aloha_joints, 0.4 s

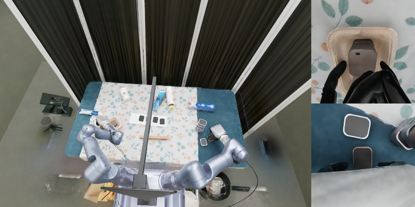R joints 35 -69 -23 -58 -88 62 16, 373 -451 65, -7 19 -98, 93 37 1, 56, tips -15 86 129, -25 132 142, -30 80 93, -38 85 71, -52 85 59. L joints -51 -90 -20 -90 -14 90 69, 382 386 59, 9 -11 -99, 79 61 0, 60, tips 25 84 127, 41 135 138, 34 78 80, 43 82 63, 56 84 49. Camera -140 -34 1329, 52 3 -86, 7 -100 1
[-0.899, -1.563, -0.345, -1.575, -0.249, 1.575, 1.209, 0.60, 0.025, 0.084, 0.127, 0.041, 0.135, 0.138, 0.034, 0.078, 0.080, 0.043, 0.082, 0.063, 0.056, 0.084, 0.049, 0.610, -1.208, -0.400, -1.020, -1.528, 1.091, 0.286, 0.56, -0.015, 0.086, 0.129, -0.025, 0.132, 0.142, -0.030, 0.080, 0.093, -0.038, 0.085, 0.071, -0.052, 0.085, 0.059]

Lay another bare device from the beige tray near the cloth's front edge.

[-0.897, -1.568, -0.342, -1.572, -0.247, 1.578, 1.211, 0.38, 0.023, 0.088, 0.123, 0.042, 0.129, 0.137, 0.034, 0.078, 0.080, 0.043, 0.082, 0.063, 0.056, 0.084, 0.049, 0.611, -1.207, -0.401, -1.022, -1.529, 1.092, 0.285, 0.62, -0.015, 0.086, 0.129, -0.025, 0.131, 0.142, -0.030, 0.080, 0.093, -0.038, 0.085, 0.071, -0.052, 0.085, 0.059]
